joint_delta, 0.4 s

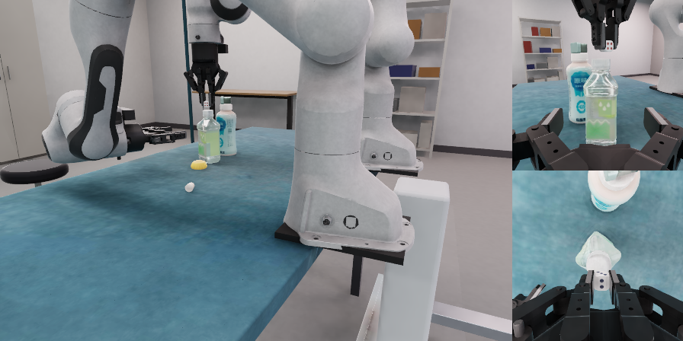R joints 32 -2 -9 -137 -1 134 57, 445 -58 194, -1 0 -100, -98 -21 1, 16. L joints 14 53 -13 -97 -58 82 104, 494 31 103, -44 -90 0, -90 44 1, 85. Camera -152 842 276, 42 -87 -27, -90 -44 0

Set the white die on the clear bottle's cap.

R493506494490499523490484
